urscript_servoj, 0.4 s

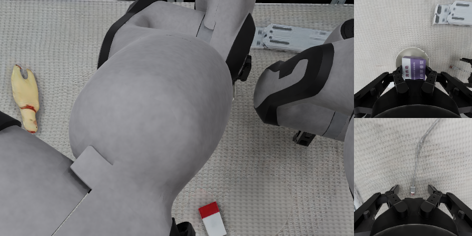R joints 9 20 -12 -144 14 163 45, 454 -290 18, 0 0 -100, -97 26 1, 85. L joints -66 32 33 -113 -25 137 -59, 507 -89 98, 0 1 -100, -7 -100 -1, 60. Camera 108 -22 859, 38 0 -92, 1 -100 0
servoj([0.1601, 0.3482, -0.2091, -2.5155, 0.2472, 2.8424, 0.7798]) # right
rq_move(1) # right
servoj([-1.1465, 0.5518, 0.5818, -1.9669, -0.4310, 2.3848, -1.0252]) # left
rq_move(75) # left

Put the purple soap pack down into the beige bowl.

servoj([-1.1184, 0.6114, 0.5469, -1.9585, -0.4725, 2.4483, -0.9919]) # left
rq_move(193) # left
